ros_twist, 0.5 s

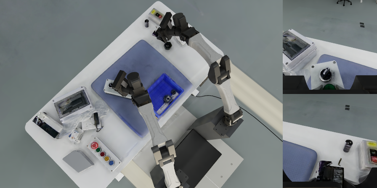R 638 -355 97, 79 23 -57, 28 -96 0, 52. L 580 69 169, 83 25 -50, 30 -96 0, 25. Camera 268 211 1292, 16 -17 -97, -73 -68 0

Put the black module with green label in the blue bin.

right_twist: {linear: {x: 0.000, y: -0.001, z: 0.000}, angular: {x: 0.00, y: 0.00, z: 0.00}}
right_gripper: {position: 0.011}
left_twist: {linear: {x: 0.000, y: 0.000, z: 0.000}, angular: {x: 0.00, y: 0.00, z: 0.00}}
left_gripper: {position: 0.000}
